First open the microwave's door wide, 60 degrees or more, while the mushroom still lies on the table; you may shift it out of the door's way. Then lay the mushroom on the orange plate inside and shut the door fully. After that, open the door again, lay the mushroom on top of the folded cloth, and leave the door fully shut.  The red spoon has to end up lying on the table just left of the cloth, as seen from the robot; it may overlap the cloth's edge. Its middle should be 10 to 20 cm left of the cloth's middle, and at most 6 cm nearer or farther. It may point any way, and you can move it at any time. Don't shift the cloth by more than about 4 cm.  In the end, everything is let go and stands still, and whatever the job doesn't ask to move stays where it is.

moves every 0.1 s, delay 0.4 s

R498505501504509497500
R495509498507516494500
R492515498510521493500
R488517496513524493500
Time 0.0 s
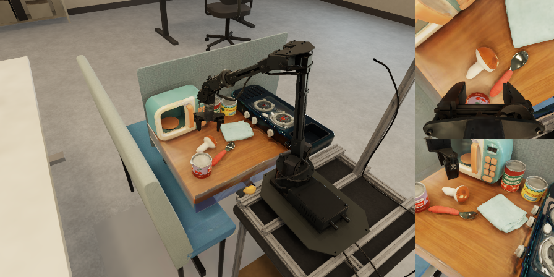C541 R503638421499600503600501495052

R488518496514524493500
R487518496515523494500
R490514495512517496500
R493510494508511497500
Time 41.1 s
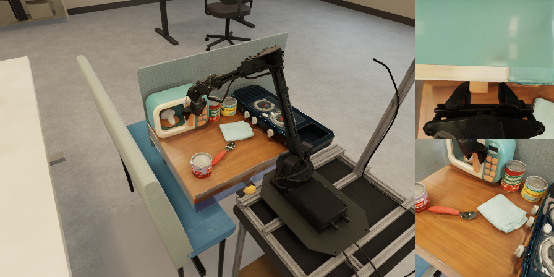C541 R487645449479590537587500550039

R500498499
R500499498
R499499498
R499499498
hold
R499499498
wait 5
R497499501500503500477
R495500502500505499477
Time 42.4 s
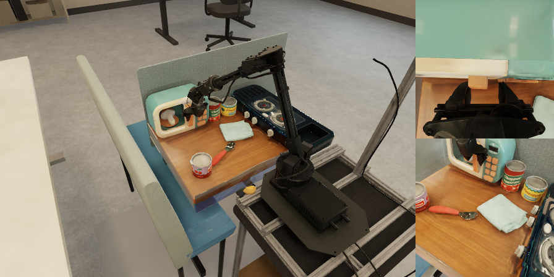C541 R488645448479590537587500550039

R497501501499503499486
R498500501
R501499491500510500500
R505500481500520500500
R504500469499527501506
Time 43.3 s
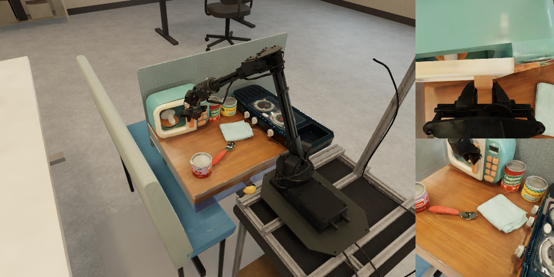C541 R488645442490590542596499526020

R488501462500530500500
R483499464500530500500
R480500464500531501500
R475500466500531501500
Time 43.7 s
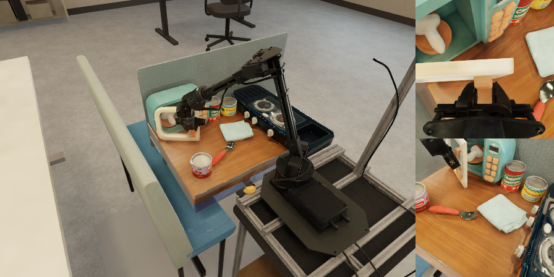C541 R488645426509590542598499481020

R472501469500532501500
R473500476500526501500
R476501483500521500500
R485501491500512500500
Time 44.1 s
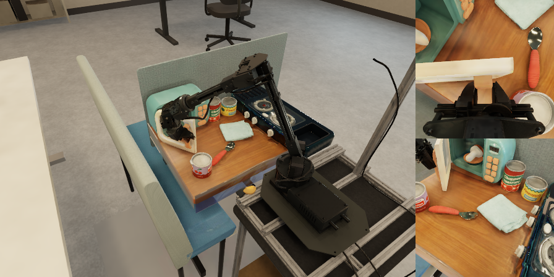C541 R481645413527590534580499440020

R493501496500504501500
R498501498
R498500499
R498500498
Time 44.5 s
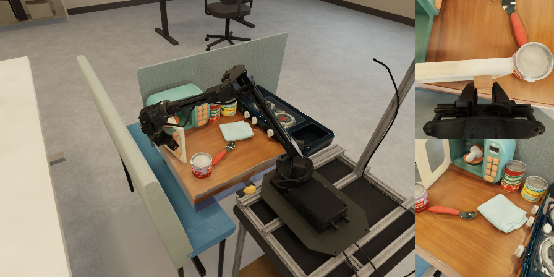C541 R473645406536590524558499418020

R499500498
R499500498
R499500498
hold
R499501498
R498501498
hold
hold
R499500498
hold
R498499498
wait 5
R499500499500500500529
R499499499500500500529
R500501500500499500519
R501501500
R502501500
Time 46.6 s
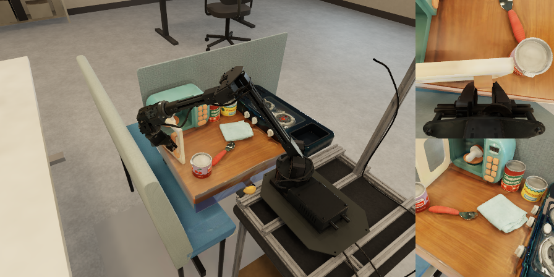C541 R472644406535590524557500418029

hold
R502501500
R501491502500497499500
R500480504500493499500
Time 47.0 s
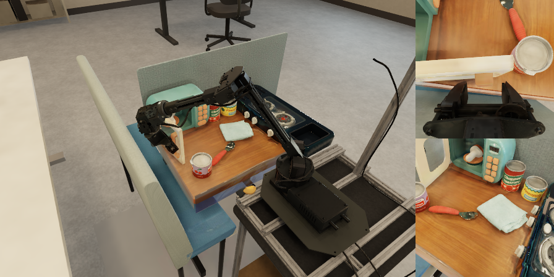C541 R472644406535590524557500418048

R499461503500494499500
R499447502
R503454506500491501500
R508466512500483502500
R517480521501472500500
R522491528502464499500
R525501533505462498500
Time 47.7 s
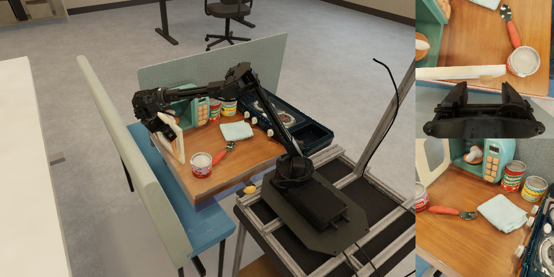C541 R471627407532591526564500423048

R525506536506463498500
R522516537508463499500
R518524538510464500500
R515534539512466499500
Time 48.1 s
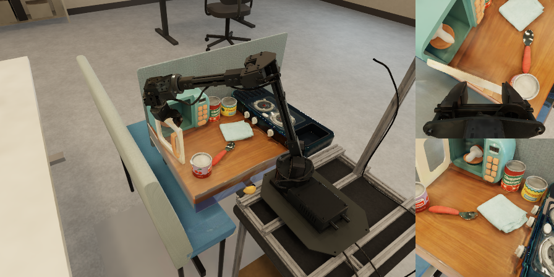C541 R476622415514590540593502463048

R512538540514466499500
R502540539512474498500
R494542538509483497500
R482540534506490499500
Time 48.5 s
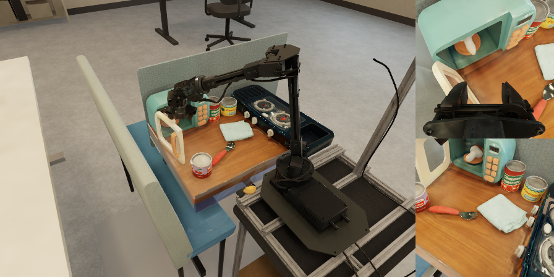C541 R480629427489584553599506510048

R476535533504494500500
R478529530503496500500
R483527528
R490522524500499499500
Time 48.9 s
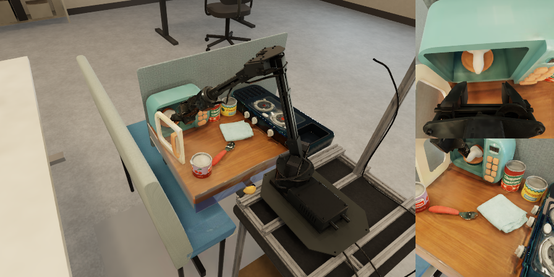C541 R476643443468573560589500546048

R493517520
R500512513
R503506506
R505503503
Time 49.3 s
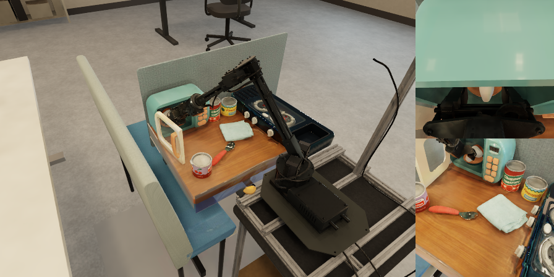C541 R466652453465571561587501550048

R505502503
R504503503
R504503503
R505502503
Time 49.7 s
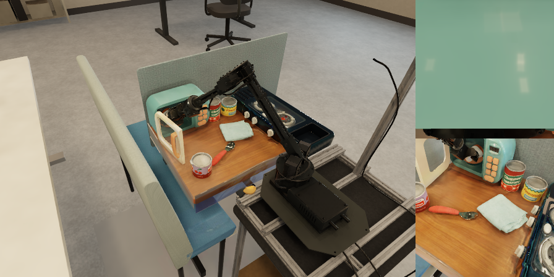C541 R465654455465571561587501549048

R505502503
R504503503
R504503503
R504502503
R505502503
R504502503
R504503503
R504502503
R504502503
R504502503
R504503503
R504502503
R504502503
R503502502
R503502502
R503502502
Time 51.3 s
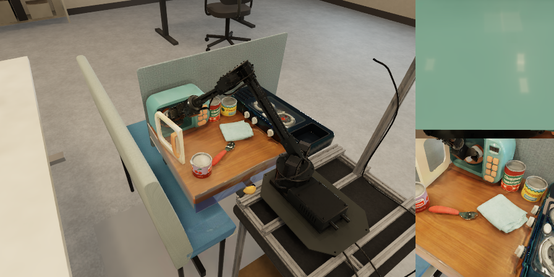C541 R466654455465571561587501549048

R503502502
R503502502
R504503502500499499462
R506505504500499499462
R505505503500500498475
R504503502500500498487
R503502501500500499487
R503503501500500499488
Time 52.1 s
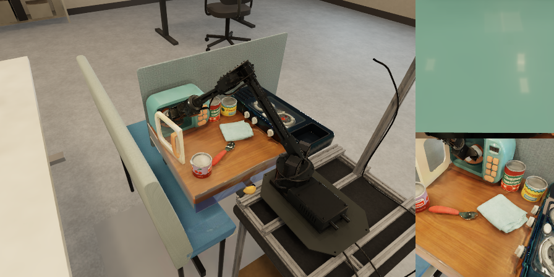C541 R466654456464571560587501550024

R503503500
R503503500
R503503501
R503502501
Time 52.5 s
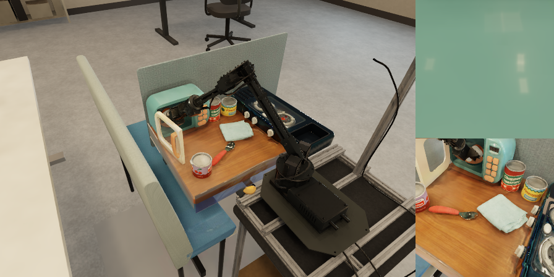C541 R466655456464571561587501550024

R508493491
R513483481500502499490
R525482467500503499490
R532480458502503499490
R538485457500505498490
R541488463499507498490
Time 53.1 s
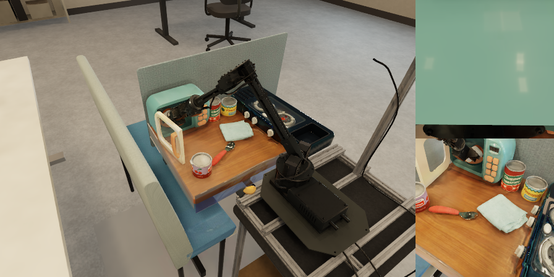C541 R469654454466573560587501548024

R550493484498517498490
R558498500497525498490
R566502511498532498490
R575503518499537498490
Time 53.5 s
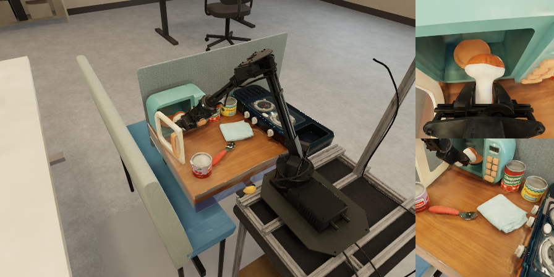C541 R484648438472574562592501539024

R572504519502536498490
R566506518505533498490
R547515514504522498490
R533525512503512498490
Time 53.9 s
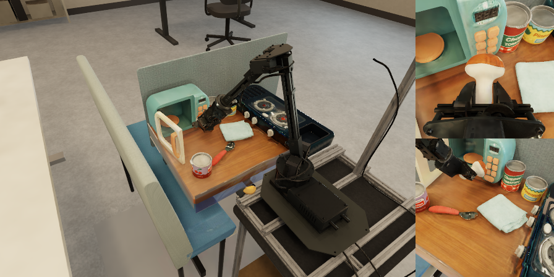C541 R507648440499576565600500502023

R521530508501505497490
R515528505499502497490
R508515502
R505506500
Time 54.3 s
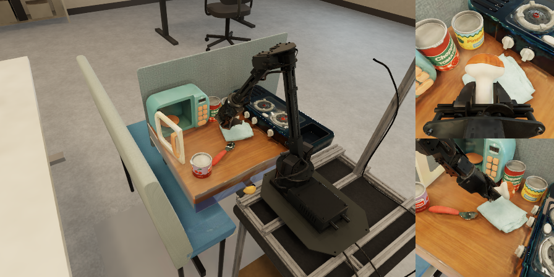C541 R525653446520572566595503468023

R502500501
R502500501
R502500501
R502500501
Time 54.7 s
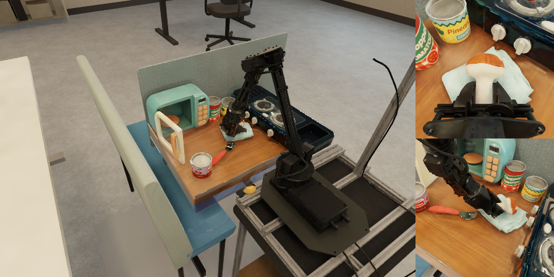C541 R529660446523573565594500466023

R502500501
hold
hold
hold
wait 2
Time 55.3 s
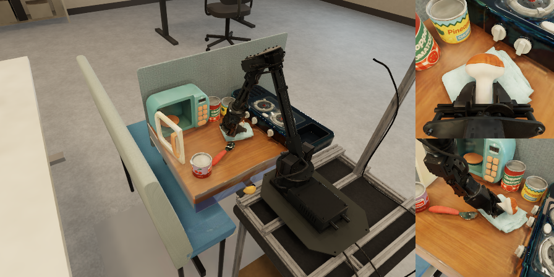C541 R529660447523573565594500466023

hold
R500500500500500500518
R500500500500500500518
R500500500500500500513
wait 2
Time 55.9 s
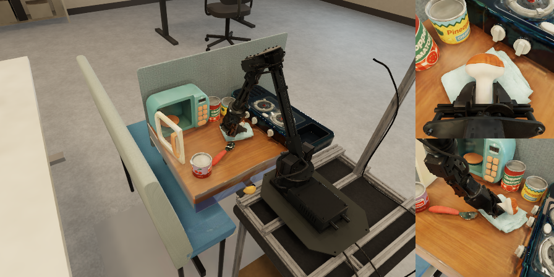C541 R529660447523572565594500466027

hold
hold
R498490495
R496481489
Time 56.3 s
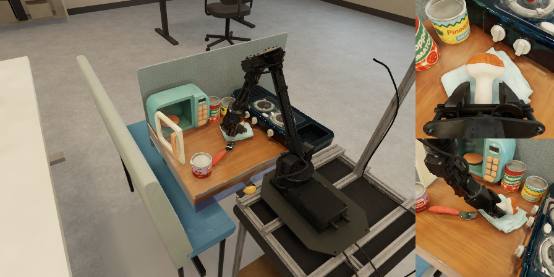C541 R529660447523572565594500466040

R491478482497500503500
R486479477493500505500
R480487469486502509500
R476494464480504513500
R474497462477504514500
R473496463478504515500
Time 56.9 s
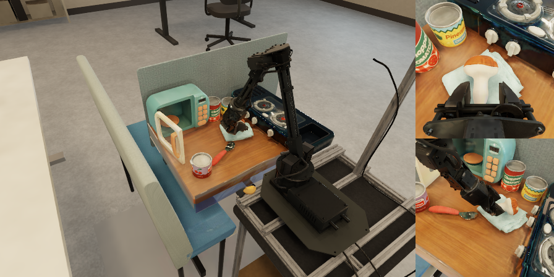C541 R529653442526575561592499462040

R471494463477505515500
R471493461475506514500
R477494469481505510500
R483496478487503507500
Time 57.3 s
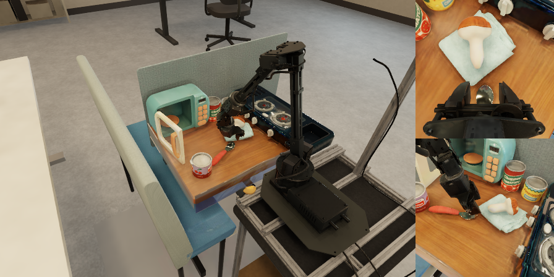C541 R522653426516594530588500452040

R490497488493501504500
R494497496498499502500
R495498498
R495498498
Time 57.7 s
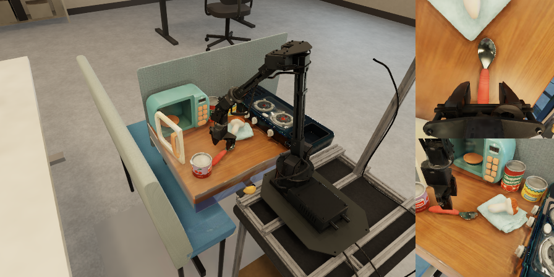C541 R514652414503600502583498444040

R495498499
R495498498
R495498498
R496498498
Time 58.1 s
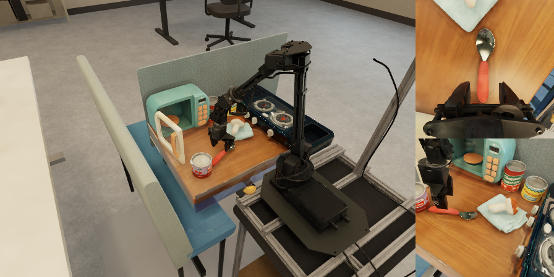C541 R514652413503600500583498444040

R496498498
R495498498
R496498498
R496498498
R495498498
R495498498
R495498498
R496498498
R496498498
R496498498
R495498498
R495498498
R496498498
R495498498
R496498498
R495498498
R496498498
R495509497500496502500
R495519497500493502500
R496525497500493502500
R497527496500494501500
R498523495499497500500
R498518496
R496510497
R496503498
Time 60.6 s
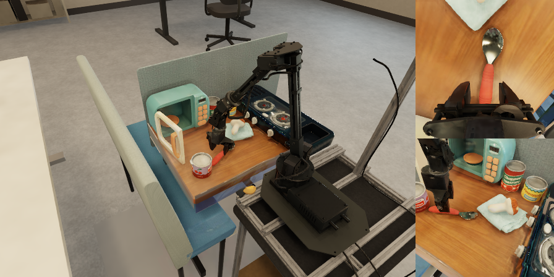C541 R512660414501600501587500450040

R495500498
R495500498
R496500499
R496500499
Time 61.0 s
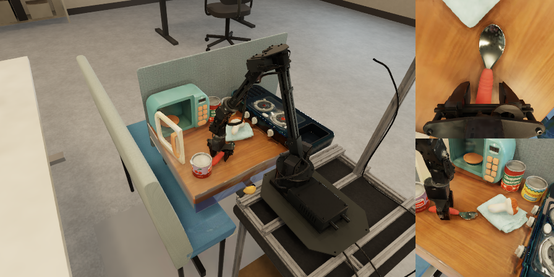C541 R513664413503600500587498450040

R495500498
R495500498
R495499499
R496500499
R496500498
R495500498
R495499499
R495499499
R495500498
R496500498
R496500499
R495500498
R495499499
R495499499
R496500499
R496500499
R495500498
R495500498
R496500499
R497500501501509502460
R498500502501519502460
R497499502501513502474
R497499501500504502481
R495488504500500501481
R492477509500498501481
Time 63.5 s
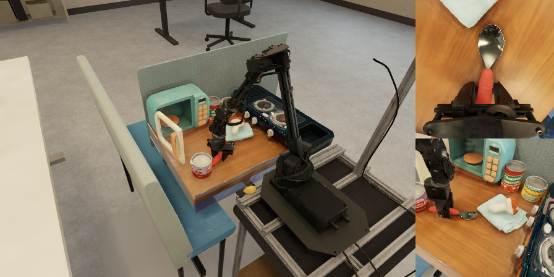C541 R513664413502600500581498442020

R483478518501488502490
R474482527502479503490
R475496525501478502490
R479509521501480502490
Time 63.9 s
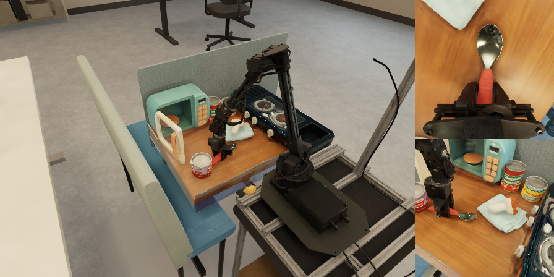C541 R513662413504600498579496439020

R489519511500488500490
R495522504500497500490
R497514501
R497504501
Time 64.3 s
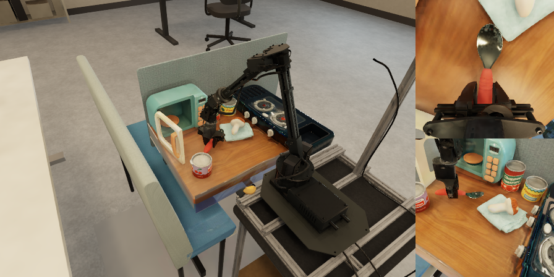C541 R504659423501600501594500465020

R496500502
R496500502
R496499502
R497499501
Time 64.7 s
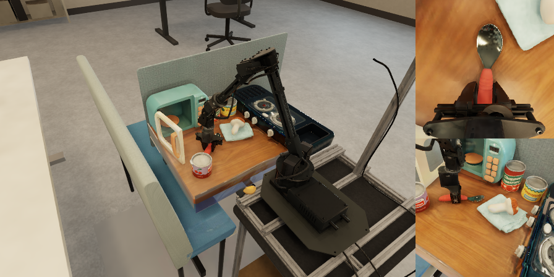C541 R504664424503600499594497467020

R497500501
R496499501
R497499501
R496499501
R497500501
R496499501
R496499501
R497500501
R497500501
R496499501
R497499501
R497499502
R497500501
R496499501
R497499501
R497500501
R497500501
R497500501
R497499501
R496499501501499502517
R497500501501499502517
R497500501501499502514
R497499501
R497499501
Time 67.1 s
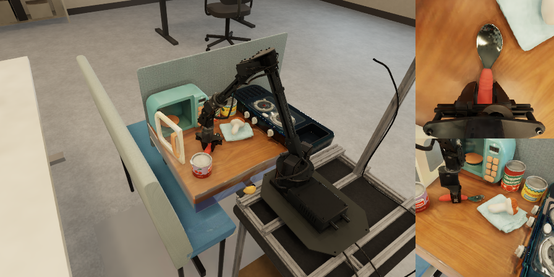C541 R504664424503600499594497467021

R497499502
R497499501
R497486501
R496472502
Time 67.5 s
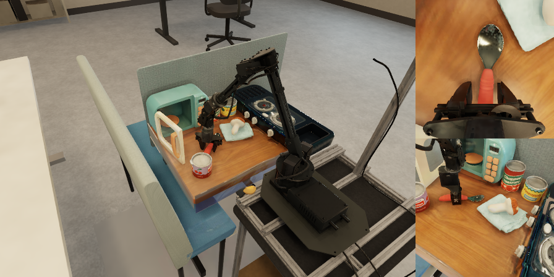C541 R503664424502600500594498467035

R487454500502508501500
R478442500503516500500
R467437500506521500500
R459437496507523500500
R458442493506521500500
R459446492506520500500
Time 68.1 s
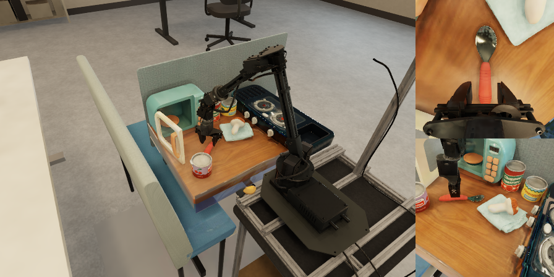C541 R502651425505600499589495454035

R458463486506513499500
R456477479505506499500
R455495470503501497500
R453502467503498497500
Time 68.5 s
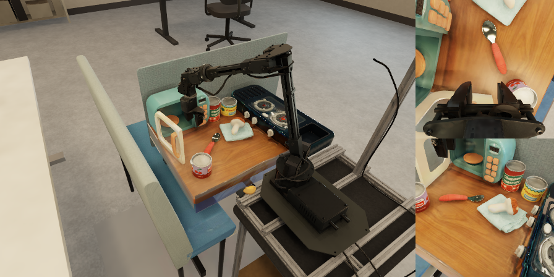C541 R488627424509600504566497425035

R465511473502496499500
R477519480501496499500
R491525491501497500500
R497529498501497501500
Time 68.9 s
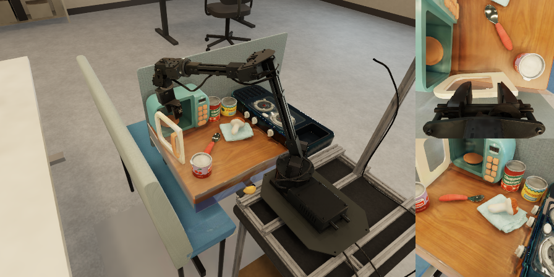C541 R471622416513599508559499419035

R511519507500489501500
R521509514500482500500
R526502520500472500500
R526496527501466502500
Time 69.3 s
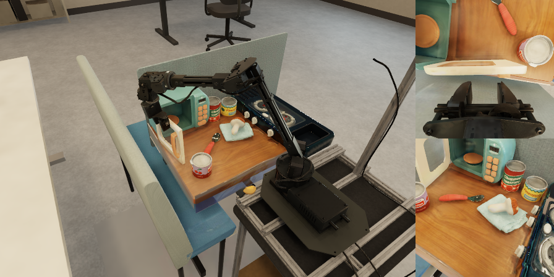C541 R467630412514599510562499421035

R524498530500464501500
R520498532500464501500
R514499535500464502500
R511498537500464502500
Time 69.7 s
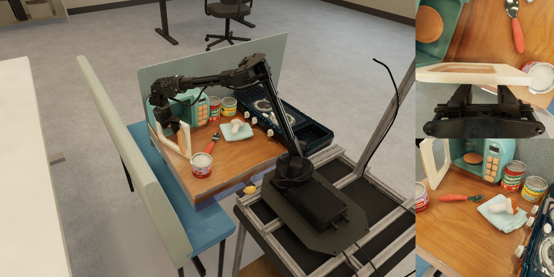C541 R475634419510599514587499451035

R505498538500465502500
R500499539500465502500
R494499535500473503500
R492500530500480502500
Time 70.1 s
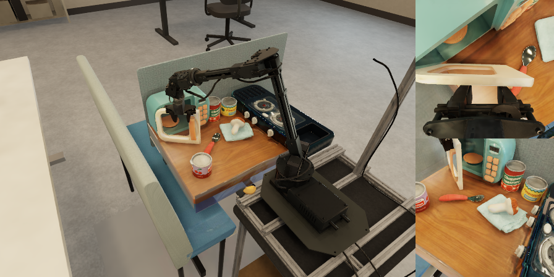C541 R481634432502598518600497506035

R493500516500489502500
R496500505500497502500
R504495492
R510492482
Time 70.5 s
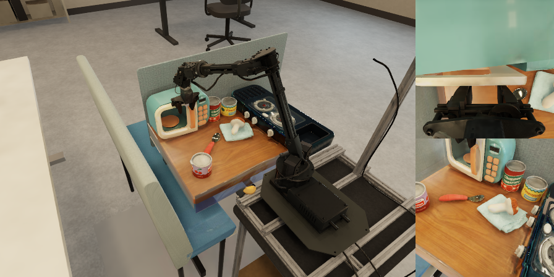C541 R481633445494598517588498547035

R516484471
R516475465
R512475471501499503500
R505480477501498503500
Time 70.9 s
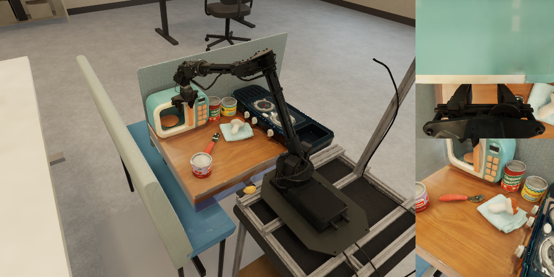C541 R484634443495599515587498549035

R500490487
R497495493
R496498496
R496498496
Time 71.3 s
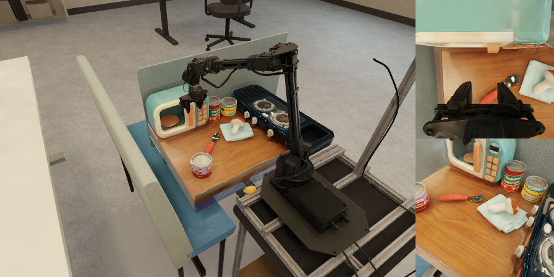C541 R490626434493599515587499549035

R496498496
R497498496
R496498496
R496497497
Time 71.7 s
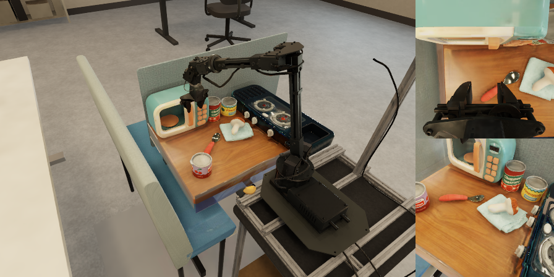C541 R490625433492599515587499549035

R496497496
R496497496
R496497496
R496498496
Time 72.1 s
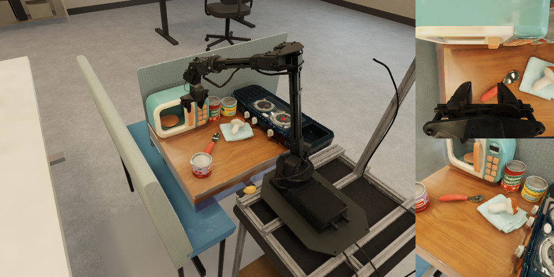C541 R490625433493599515587499549035

R496497497
R496497496
R496498496
R495497497
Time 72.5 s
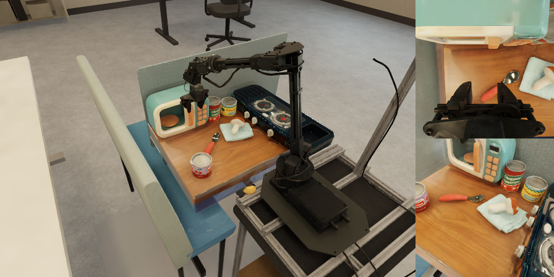C541 R490625433493599515587499549035

R496497496
R496498496
R495497497
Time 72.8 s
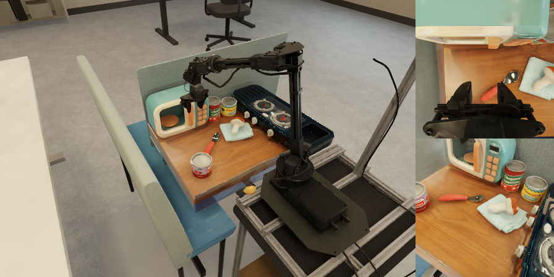C541 R490625433493599515587499549035

R496498496
R496498497
R496497497
R496497496
R496498497
R495497497
R496498496
R495498497
R496497496
R496497496
R495497497
R496497497
R495497497
R495497497
R496498496
R495498497
done
